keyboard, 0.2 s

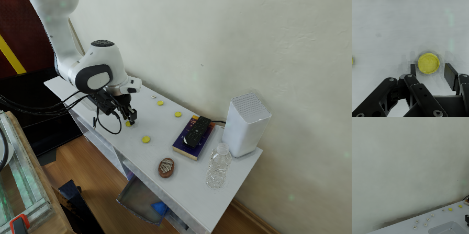R -228 552 551, 1 100 1, -72 -1 70, 46. Camera 577, -2 70 71, 100 3 0

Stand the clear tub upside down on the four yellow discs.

> a17 r22 w7 e8
